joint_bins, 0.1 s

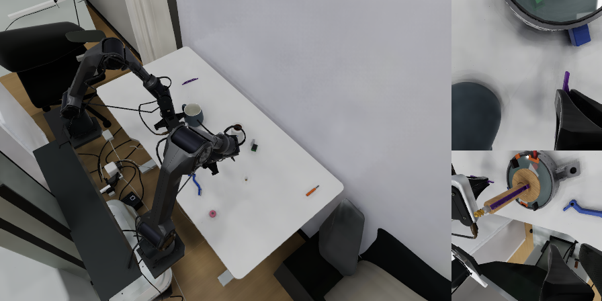R joints 12 120 -61 46 54 -20, 271 -103 158, -27 54 -80, -9 -84 -54, 27. L joints -23 130 -60 -2 22 75, 304 152 49, 0 -4 -100, -99 14 0, 7. Camera -2 -611 1095, 34 43 -84, 78 -62 0

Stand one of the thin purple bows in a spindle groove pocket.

139 122 121 117 121 144 70 132 122 128 114 137 111 0
